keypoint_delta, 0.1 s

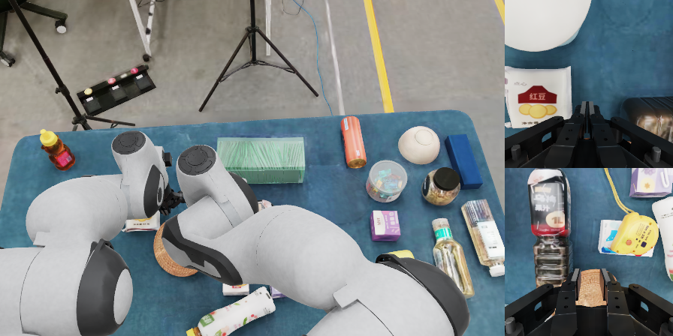R -112 1027 409, 1 100 0, 12 0 -99, 24. L -257 1118 500, 4 100 -2, 100 -4 6, 2. Camera 1178, -2 87 49, 100 2 0

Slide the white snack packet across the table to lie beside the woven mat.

R500500500499501504501501495 L499530508498499503507499504
